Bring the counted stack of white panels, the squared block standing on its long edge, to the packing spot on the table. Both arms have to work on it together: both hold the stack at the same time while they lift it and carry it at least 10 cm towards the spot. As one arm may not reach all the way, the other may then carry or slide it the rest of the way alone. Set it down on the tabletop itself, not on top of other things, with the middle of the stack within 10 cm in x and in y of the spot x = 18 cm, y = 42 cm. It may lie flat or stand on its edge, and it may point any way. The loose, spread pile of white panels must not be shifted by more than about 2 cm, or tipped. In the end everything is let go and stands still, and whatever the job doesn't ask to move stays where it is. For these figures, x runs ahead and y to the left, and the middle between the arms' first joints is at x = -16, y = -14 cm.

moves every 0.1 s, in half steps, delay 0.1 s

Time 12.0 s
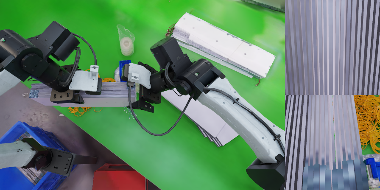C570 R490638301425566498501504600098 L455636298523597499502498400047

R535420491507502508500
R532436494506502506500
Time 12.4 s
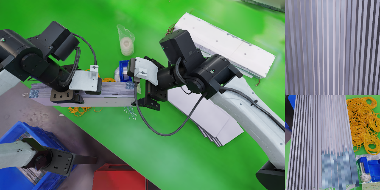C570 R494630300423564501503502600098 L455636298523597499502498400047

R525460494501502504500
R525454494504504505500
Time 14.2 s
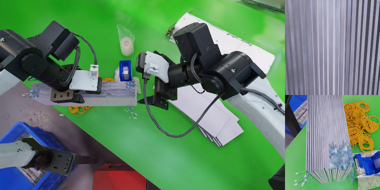C570 R499622300422563505506500600098 L455636298524597499502499400047

R498510501
R498510501
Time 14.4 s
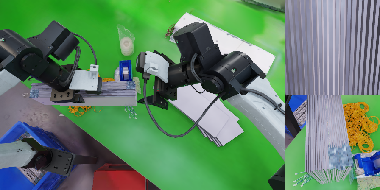C570 R499621300422563505506499600098 L455636298524597499502499400047

R498510501
R498508501
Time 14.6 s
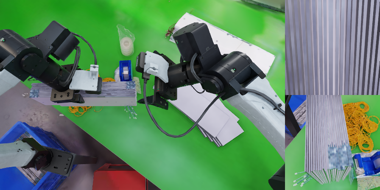C570 R499622300422563505506500600098 L455636298524597499502499400047

R498508501
R498508501 L478502505
R498508501 L457502509
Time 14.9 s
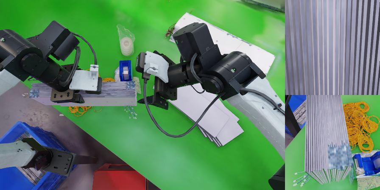C570 R499622300422563505506500600098 L455636299524597499503499400047

R499508503 L432502517501498502490
R499506503 L419502515499498503490
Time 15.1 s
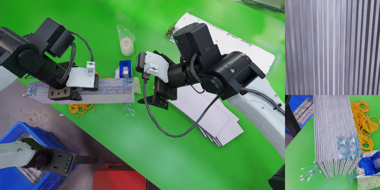C570 R499622300422563505506500600098 L452636302524597501505500400047

R501504502 L420502506497500503490
L420504504494490502490
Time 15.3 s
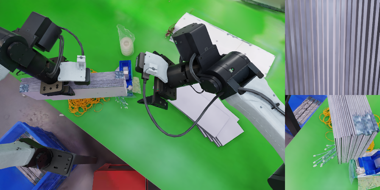C570 R498623300423563504506500600098 L445635305523597504509501400047

R499494498 L422504505492480500490
R499494498 L441504499494482500490
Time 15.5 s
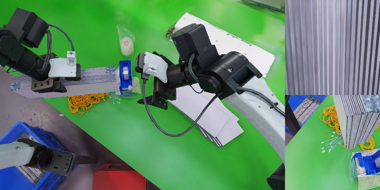C570 R498623300423564504506500600098 L438635308522597505514502401047

R501494497 L452504500493474498490
R502494499 L457504503493468498490
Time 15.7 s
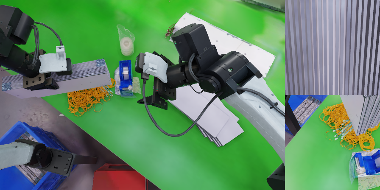C570 R498623300423564504506500600098 L432635310522597507523502403047

R502494499 L456504507493458498490
R500494500 L454504514493450498490
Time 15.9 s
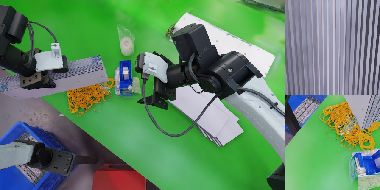C570 R498623300423564504506500600098 L429635311521597508530501405047

R499494498 L458504519496448499490
R499494498 L460504525496446499490
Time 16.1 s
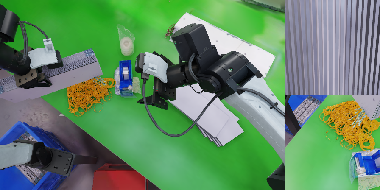C570 R498623300423564504506500600098 L425635313521597510542500409047

R502494499 L459504530496446501490
R502496499 L456504535496444501490
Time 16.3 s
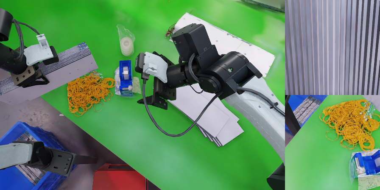C570 R498623300423564504506500600098 L422635314520597512553500415047

R502494499 L456506539496444501490
R499494498 L456506539498442501490
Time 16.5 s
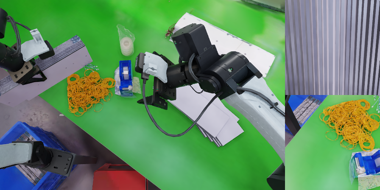C570 R498623300423564504506500600098 L419635317518597514564499423047

R499496498 L454504541498442501490
R500496500 L454504541499442503490
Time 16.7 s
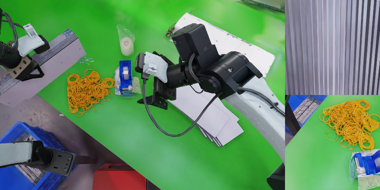C570 R498623300423563504506500600098 L415636320516597516574498433047

L454502546499442503490
L454504548499442503490
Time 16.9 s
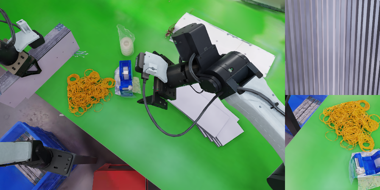C570 R498623300423563504506500600098 L412636323514598517583498444047

L452504548499440503490
L450502549501440504490
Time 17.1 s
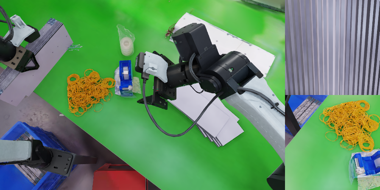C570 R498623300423563504506500600098 L409636326512598518590497456047

L448502550501440504490
L447500552502440506490
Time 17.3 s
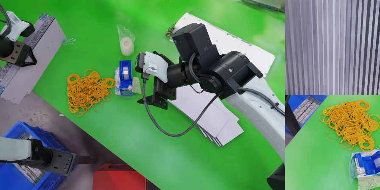C570 R498623300423563504506500600098 L406636330509598519595497469047

L448500554500440506490
L446502555500440506490
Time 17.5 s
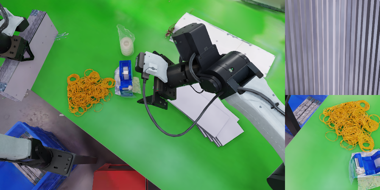C570 R498623300423563504506500600098 L402636333507598520598497483047

L446502555500440506490
L445504553500438506490
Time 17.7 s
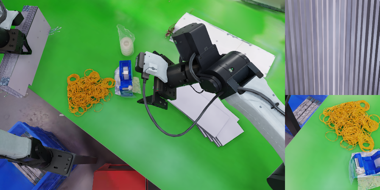C570 R498623300423563504506500600098 L399636338504598520600497496047

L445506553500438506490
L445510551500438506490
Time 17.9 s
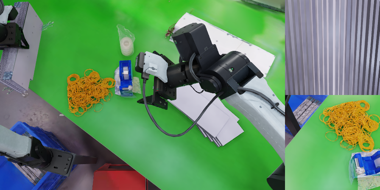C570 R498623300423563504506500600098 L396636343501598521599497510047

L442520549498438507490
L442528549496438508490
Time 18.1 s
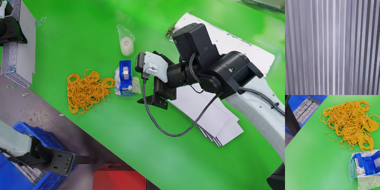C570 R498623300423563504506500600098 L393637347499598521597496524047

L447548544496444508490
L452564536497448509490
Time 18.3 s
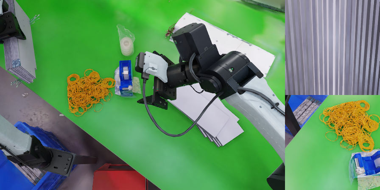C570 R498623300423563504506500600098 L389640352497598520593496537047

L458566528497458509490
L466574519499468511490
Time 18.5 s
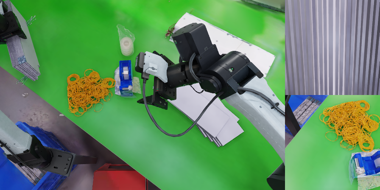C570 R498623300423563504506500600098 L387644355495598518588496547047

L470582511499478511490
L475570501497484511490
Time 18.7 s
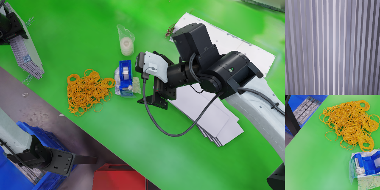C570 R498623300423563504506500600098 L386649357494598518585496553047

L477560501497490511490
L478550505502492512490
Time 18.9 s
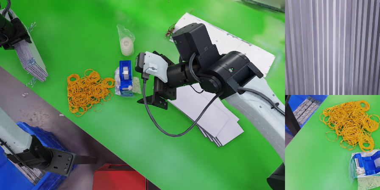C570 R498623300423563504506500600098 L386655356494599516583496555047

L478548503502494514490
L479546498500494513490
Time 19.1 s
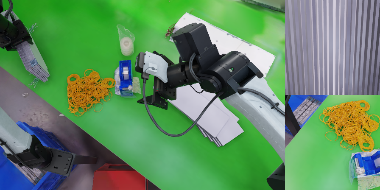C570 R498623300423563504506500600098 L386658357494598517583496556047

L480538496498494513490
L480532498500496513490
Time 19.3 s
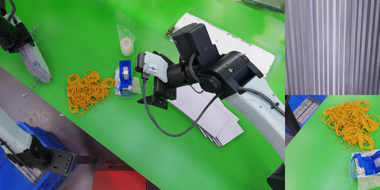C570 R498623300423563504506500600098 L386661357494598517583496556047

L480532496498496513490
L481534493497496511490
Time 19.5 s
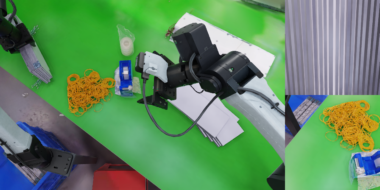C570 R498623300423563504506500600098 L385662358493598518583495556047

L481534491495496512490
L481532491495496512490
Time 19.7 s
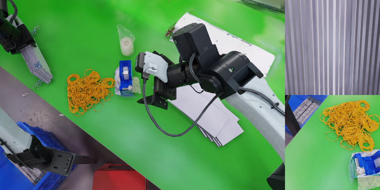C570 R498623300423563504506500600098 L385663358493598518583495556047

L482528491495496512490
L482522489495496512490
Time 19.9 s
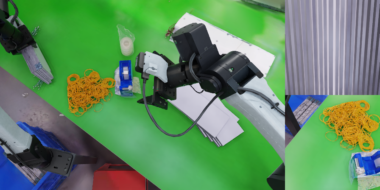C570 R498623300423563504506500600098 L385664358493598518583495556047

L482522489495496512490
L482522489495496512490
L482524489495496512490
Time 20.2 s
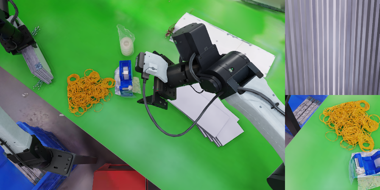C570 R498623300423563504506500600098 L385664358493598518583495556047

L482522489495496510490
L482518491494496508490
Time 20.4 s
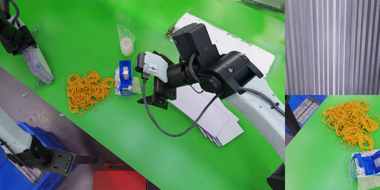C570 R498623300423563504506500600098 L385665358492598519583496556047

L482516491494494508490
L482516491494494506490
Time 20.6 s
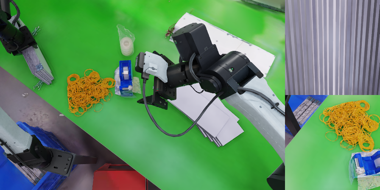C570 R498623300423563504506500600098 L385665358491598519583496556047

L482516491494494506490
L484514490495496506490
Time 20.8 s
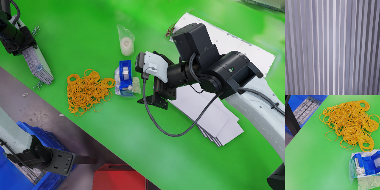C570 R498623300423563504506500600098 L385665358491598519583497556047

L486512490495496504490
L489510491495496504490
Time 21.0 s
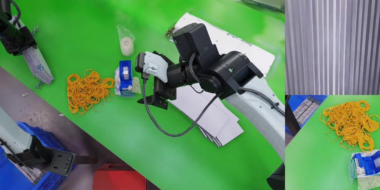C570 R498623300423563504506500600098 L385666358490598519583498556047

L489510491495496504490
L489508491495496504490
L489510491494496502490
L489508491494496502490
L489508491495496504490
L491508490495496504490
L491508492494496502490
L491508492494496502490
L491508492494496502490
L491508492494496502490
L491508492495496504490
L491508492495496504490
L491508490494496502519
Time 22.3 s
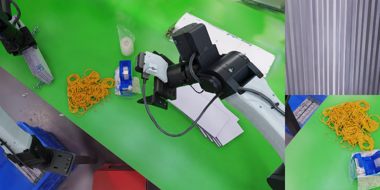C570 R498623300423563504506500600098 L385666358490598519583498556047

L491508492494496502519
L491508492495496504517
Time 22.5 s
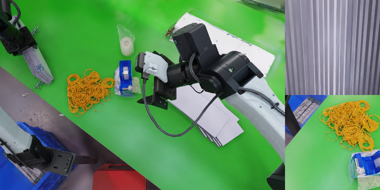C570 R498623300423563504506500600098 L384666358489598518582499557056

L506500494
L510496493497506497500
